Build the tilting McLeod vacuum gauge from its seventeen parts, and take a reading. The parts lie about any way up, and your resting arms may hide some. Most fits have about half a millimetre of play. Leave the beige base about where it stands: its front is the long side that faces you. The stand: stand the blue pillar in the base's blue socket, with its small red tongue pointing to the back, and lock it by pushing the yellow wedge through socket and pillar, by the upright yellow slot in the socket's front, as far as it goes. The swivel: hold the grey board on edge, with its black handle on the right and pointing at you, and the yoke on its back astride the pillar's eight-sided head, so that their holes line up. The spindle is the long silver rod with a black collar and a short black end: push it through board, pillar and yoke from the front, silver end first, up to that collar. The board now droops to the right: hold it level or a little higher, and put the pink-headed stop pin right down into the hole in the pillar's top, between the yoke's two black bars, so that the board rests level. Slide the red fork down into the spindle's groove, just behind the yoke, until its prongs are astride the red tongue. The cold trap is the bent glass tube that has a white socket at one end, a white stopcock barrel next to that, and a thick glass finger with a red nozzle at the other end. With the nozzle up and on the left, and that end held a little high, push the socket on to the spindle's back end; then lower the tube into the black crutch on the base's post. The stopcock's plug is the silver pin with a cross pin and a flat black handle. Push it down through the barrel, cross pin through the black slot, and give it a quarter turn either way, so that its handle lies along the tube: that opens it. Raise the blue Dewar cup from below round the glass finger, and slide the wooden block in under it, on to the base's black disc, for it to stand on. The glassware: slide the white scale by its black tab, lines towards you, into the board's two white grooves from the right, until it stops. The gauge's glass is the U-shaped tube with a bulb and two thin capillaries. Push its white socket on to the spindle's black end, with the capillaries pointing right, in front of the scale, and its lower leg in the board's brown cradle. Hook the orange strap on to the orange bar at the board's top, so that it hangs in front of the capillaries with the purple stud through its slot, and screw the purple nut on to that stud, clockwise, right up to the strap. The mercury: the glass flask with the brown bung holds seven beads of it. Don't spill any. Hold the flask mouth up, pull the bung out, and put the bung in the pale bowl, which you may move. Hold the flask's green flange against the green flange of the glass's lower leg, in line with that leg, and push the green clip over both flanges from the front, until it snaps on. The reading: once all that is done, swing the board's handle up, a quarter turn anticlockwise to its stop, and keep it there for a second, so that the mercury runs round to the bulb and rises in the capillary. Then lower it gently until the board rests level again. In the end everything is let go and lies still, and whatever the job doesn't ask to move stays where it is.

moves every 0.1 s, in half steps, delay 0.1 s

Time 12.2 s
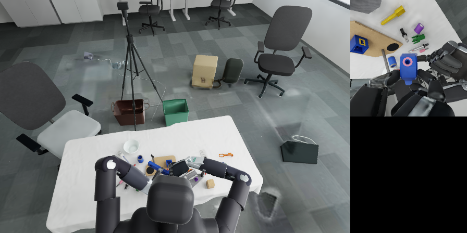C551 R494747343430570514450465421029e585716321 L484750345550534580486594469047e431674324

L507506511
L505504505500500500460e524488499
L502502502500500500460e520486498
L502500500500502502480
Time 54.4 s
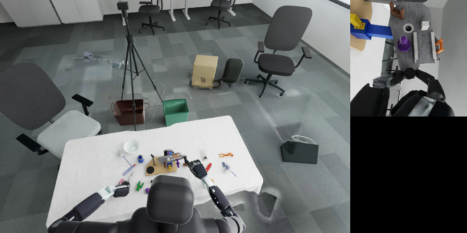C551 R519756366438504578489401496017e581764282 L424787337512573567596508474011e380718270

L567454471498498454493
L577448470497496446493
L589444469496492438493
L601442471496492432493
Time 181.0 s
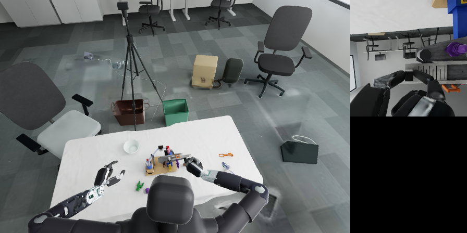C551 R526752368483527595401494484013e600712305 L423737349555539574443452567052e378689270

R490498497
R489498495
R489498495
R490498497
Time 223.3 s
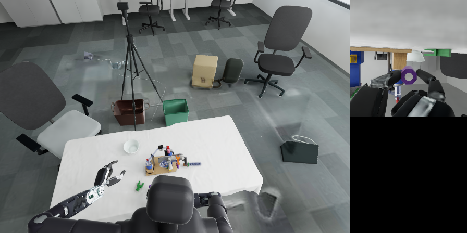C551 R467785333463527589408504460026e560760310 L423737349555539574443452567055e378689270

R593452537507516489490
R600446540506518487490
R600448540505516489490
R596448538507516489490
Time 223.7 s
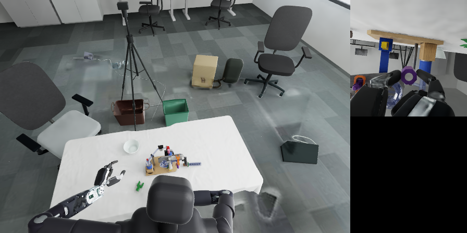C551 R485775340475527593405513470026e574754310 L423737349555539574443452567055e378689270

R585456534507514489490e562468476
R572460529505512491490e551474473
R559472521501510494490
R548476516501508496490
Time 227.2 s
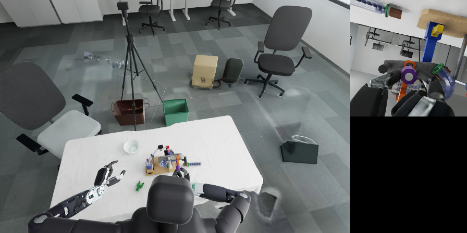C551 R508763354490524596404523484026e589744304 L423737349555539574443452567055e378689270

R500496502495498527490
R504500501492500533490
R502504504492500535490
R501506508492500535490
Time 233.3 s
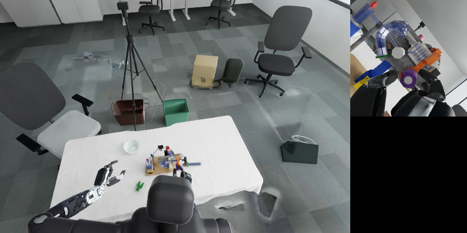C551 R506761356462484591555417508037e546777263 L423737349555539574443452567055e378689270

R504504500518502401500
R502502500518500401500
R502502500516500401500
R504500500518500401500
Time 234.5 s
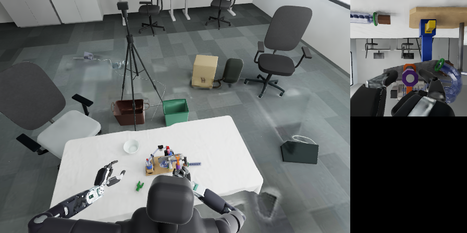C551 R508764356487527595402509484037e582760290 L423737349555539574443452567055e378689270

R500486502520498401500
R498490502513498444460
R494494501504498487460
R500500502500500500479
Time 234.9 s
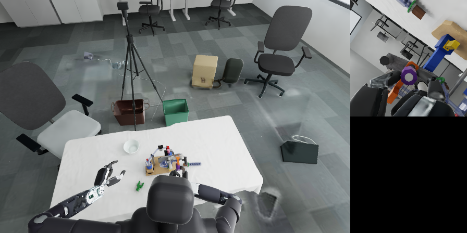C551 R508763356500521598420559487026e581754304 L423737349555539574443452567055e378689270

R500500500500500500479
R500500500500500500479
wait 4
R500500500498500514490
R498502500497500527490
R500502500492500547490
R500502500488498566490e533488474
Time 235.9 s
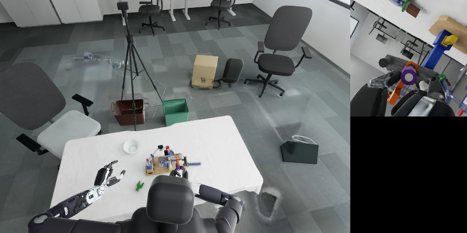C551 R507763357496522597412546486026e582754302 L423737349555539574443452567055e378689270

R502504500487500574490e534492468
R502504500487500572490
R502504500485500574490
R502504500485500576490
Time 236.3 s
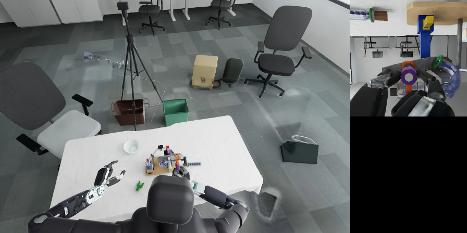C551 R507762357481525595402492483026e587755294 L423737349555539574443452567055e378689270

R500506500485500576490
R500506500485500576490
R500504500485500576490
R500504500485502574490
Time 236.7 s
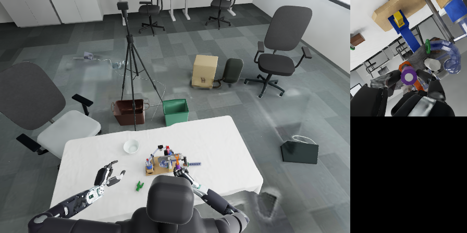C551 R506762357467519592423438485026e585761285 L423737349555539574443452567056e378689270

R500502500485502576490
R498502500487500576490
R500502502487500576490
R500500502485500576490
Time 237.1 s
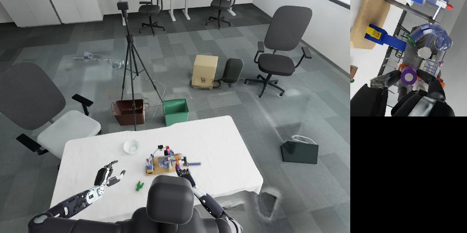C551 R506762357458507591468405492026e576768277 L423737349555539574443452567056e378689270

R500500500485500576490
R498500500486500578490
R500500502486500578490
R500500502485500576490
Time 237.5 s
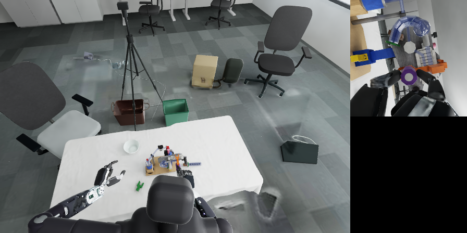C551 R506761357458491590525403502026e562775270 L423737349555539574443452567056e378689270

R500500500485500576490
R500500500488500578490e394508461
R500500500494502545490e424502471
R500502500496504513490
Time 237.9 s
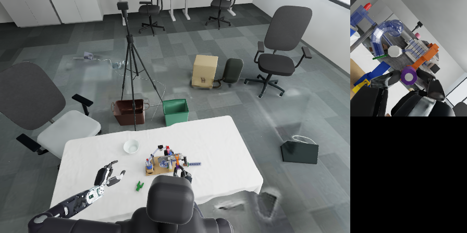C551 R506761357465478591570429510026e546777265 L423737349555539574443452567056e378689270

hold
hold
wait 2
R500500500500500500524
R502500500500500500524
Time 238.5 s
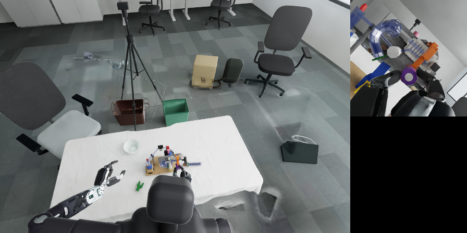C551 R506761357466479592572431510026e544777264 L423737349555539574443452567056e378689270

R500502498507500457519e511500495
R498504498515500411506e547498502
R506506501517502397500
R504504501517502397500
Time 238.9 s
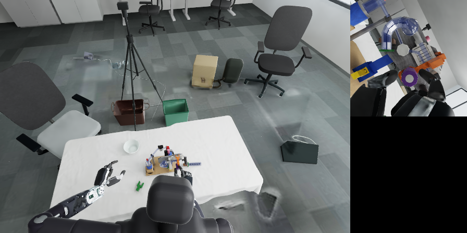C551 R506762357460489591537407505037e549777264 L423737349555539574443452567056e378689270

R502500500519500397500
R502500500519500397500
R504500500519500397500
R502498500517500397500
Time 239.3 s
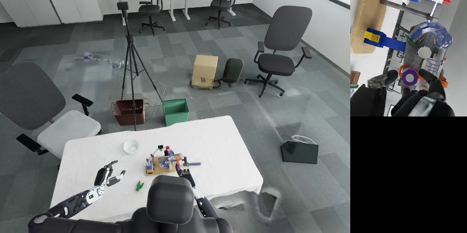C551 R506763357460510591462408493037e567773270 L423737349555539574443452567056e378689270

R500496500511498440460
R500494500504498485460
R500500498500498500479
R500500498500500500479
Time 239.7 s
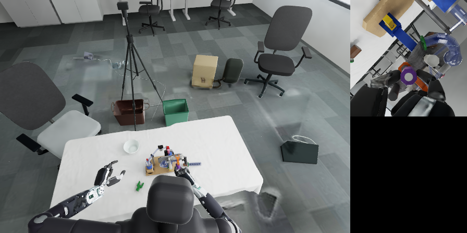C551 R506763357465517592432427488026e575769275 L423737349555539574443452567056e378689270

R500500498500500500479
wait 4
R498500500498500512490
R498500500495498527490
R498500502491500554490
R500500502487500574490
R500502502491500556490
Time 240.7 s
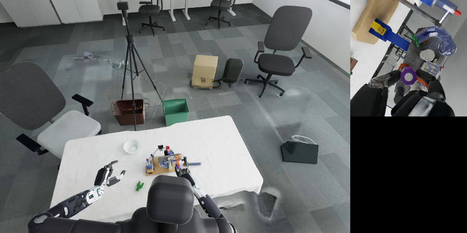C551 R506762357460510591456411491026e571771273 L423737349555539574443452567056e378689270

R500504502494502529490
R500500502494502529490
R500500502494500535490
R500500502495500537490
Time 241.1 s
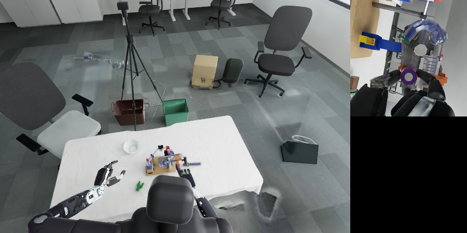C551 R506762357458503591483402495026e564774269 L423737349555539574443452567056e378689270

R500502502492500535490
R500502502493500537490
R500500502493500537490
R500500502493500537490
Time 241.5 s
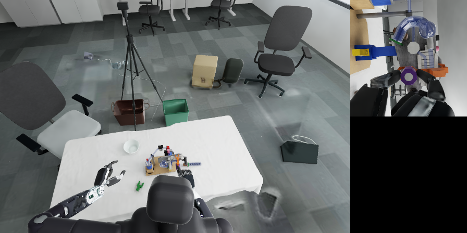C551 R506762357457496590510401500026e558776267 L423737349555539574443452567056e378689270

R500500502495500537490
R500500502495500537490
R500500502493500537490
R500500502493500537490
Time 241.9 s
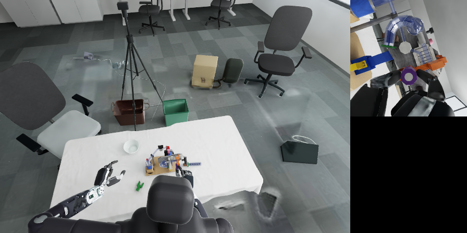C551 R506761358459488590536407504026e551777265 L423737349555539574443452567056e378689270

R500500502495500537490e445500483
R500500500497500521490e458500487
R500500500500500500490
R500500500500500500490
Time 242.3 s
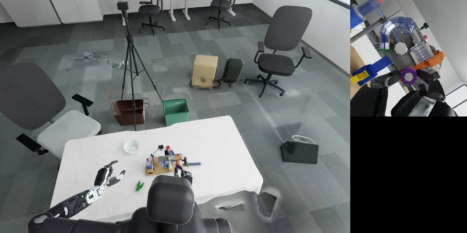C551 R506762358461484591552415507026e544777263 L423737349555539574443452567056e378689270

hold
hold
hold
hold
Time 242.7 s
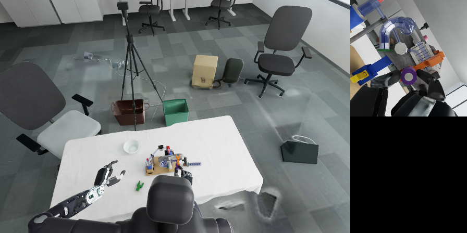C551 R506762358461484591553415508026e544777263 L423737349555539574443452567056e378689270

R500500500500500500524
R500500500500500500524
R500500500500500500519
R500500500500500500506
hold
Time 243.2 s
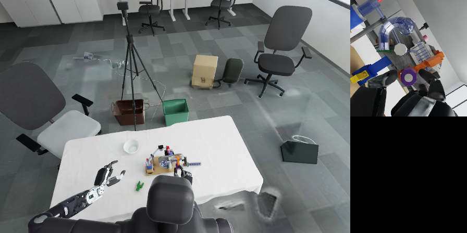C551 R506762358461484591553415508037e544777262 L423737349555539574443452567056e378689270

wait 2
R502500484
R504500467
R504502451500500496500
R503502445501500494500e495488440
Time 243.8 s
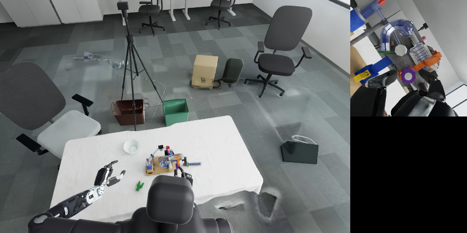C551 R506761353461484591553415507037e544776259 L423737349555539574443452567056e378689270

R499504460504500481500e497490456
R497506478502502471500
R496508486505502457495
R493508489508500451495
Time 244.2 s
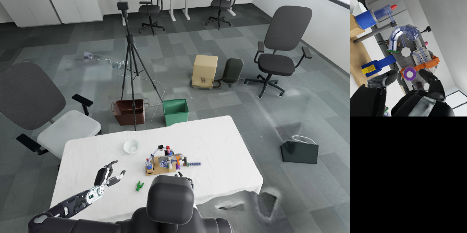C551 R506762346460488591538408505037e546775252 L423737349555539574443452567056e378689270

R491508489509500440500
R491508489510500432500
R491506489511500430500
R489506491513500430500
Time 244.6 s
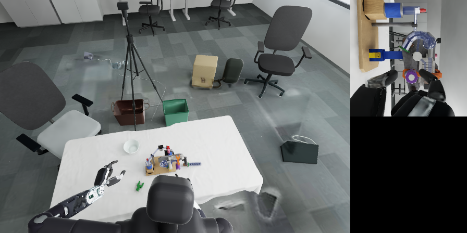C551 R504764344458502591494400499037e555774252 L423737349555539574443452567056e378689270

R489506489513500430500
R489506489513502428500
R487506490513500428500
R487504490511500430500
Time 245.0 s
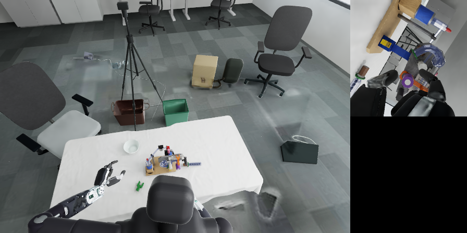C551 R501766342463515592444418491037e564773256 L423737349555539574443452567056e378689270

R487506494512500434500
R487508496512500436500
R487514512511500442500e540488576
R487520524510500448500e536486592
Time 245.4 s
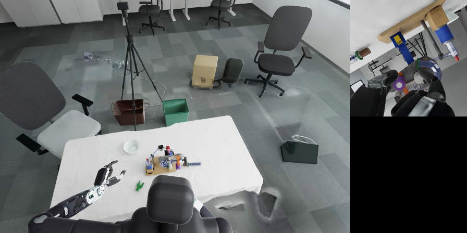C551 R499769341474524593412454487037e570772263 L423737349555539574443452567056e378689270

R487530542511498446500
R484538552512500448500
R486534552509500457500e497486587
R487530544507500463500e500478585
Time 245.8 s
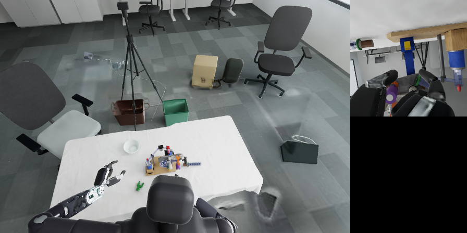C551 R496776350483527595402490485037e572770280 L423737349555539574443452567056e378689270

R495514527505500477500
R497502508503500494500
hold
hold
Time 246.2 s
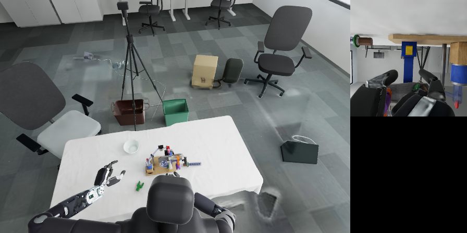C551 R495779354486526596401503485037e572768289 L423737349555539574443452567056e378689270

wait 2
R500512516
R498522531
R495528539e495484543
R493532543e496480551
R497528541
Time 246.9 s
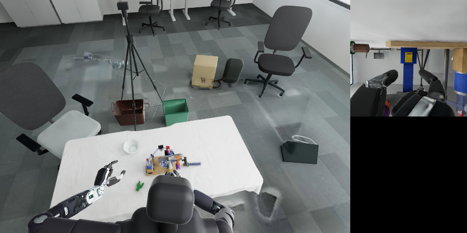C551 R494784360487526596401503485037e571766294 L423737349555539574443452567056e378689270

R496522531
R495516521e496484533
R496514519e500478536
R498510516
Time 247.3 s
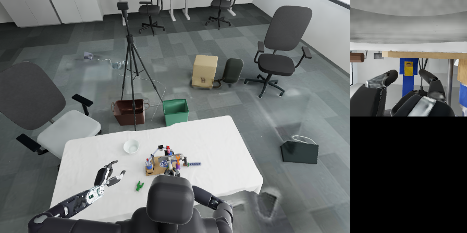C551 R493788365487526596401503485037e569764300 L423737349555539574443452567056e378689270

R498508512
R499504506498500500464
R498500502498500500464e503492512
R500500500500500500491e503492510
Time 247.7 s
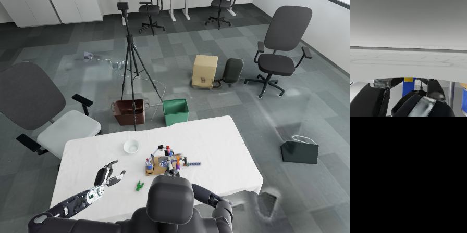C551 R493790368487526596401503486013e569762303 L423737349555539574443452567056e378689270

R500500500502498500491
R500500500500498500491
hold
hold
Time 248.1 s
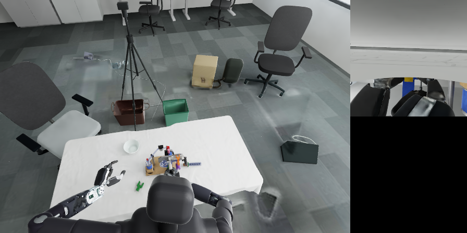C551 R493790368486526596401504485013e569762304 L423737349555539574443452567056e378689270

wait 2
R499500504
R499500506
R499500508
R499500508e498488518
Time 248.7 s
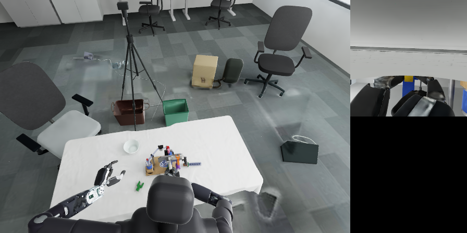C551 R493790368486526596401504485013e569761304 L423737349555539574443452567056e378689270

R497500510e499486520
R500496512
R500500500
R500500500
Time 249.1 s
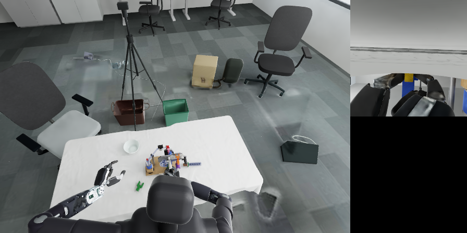C551 R493790369486526595401503484013e569759307 L423737349555539574443452567056e378689270

hold
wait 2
R500500500500500500523
R500500500500500500523
R500500500500500500514
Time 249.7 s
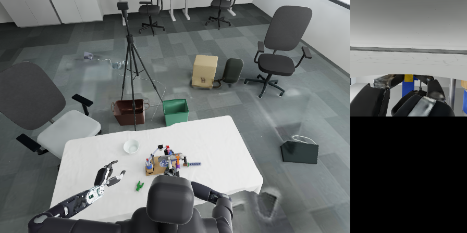C551 R493790369486526595401504484018e569759307 L423737349555539574443452567056e378689270

R500500500500500500506
hold
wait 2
R502488488
R505478473
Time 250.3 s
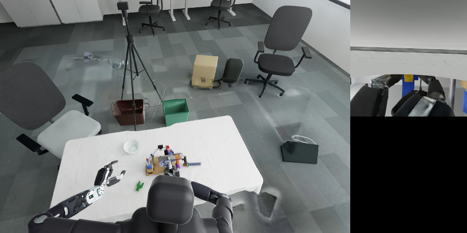C551 R493789369486526595401503484024e570759306 L423737349555539574443452567056e378689270

R509472461496502500500
R510472452494504503500
R517484456483512508500
R522498463473518511500e515506478
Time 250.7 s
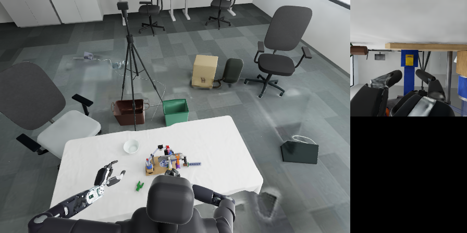C551 R494784361489530595401501488024e574759303 L423737349555539574443452567056e378689270

R528506464466526516518e512512470
R533508462462532519518
R541510457455540524511
R543508454449544529505
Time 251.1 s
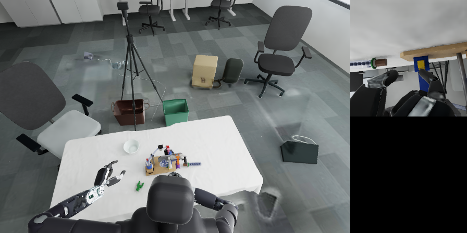C551 R501785354503552585401488511038e576762296 L423737349555539574443452567056e378689270

R546506462450546532500
R551504469452546534500
R554504483454546536500e495520440
R558502493454546536500e492518449
